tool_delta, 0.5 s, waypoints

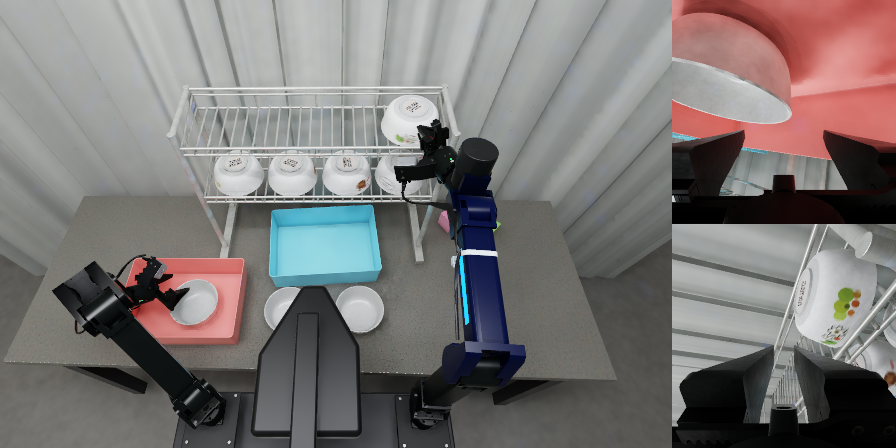R 181 578 609, -33 12 94, 25 97 -3, 19. L -480 1051 473, 56 61 56, -78 17 60, 83. Camera 1142, 0 84 55, 100 1 0

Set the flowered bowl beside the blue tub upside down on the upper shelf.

R445636490480505562565 L500500500500500500501
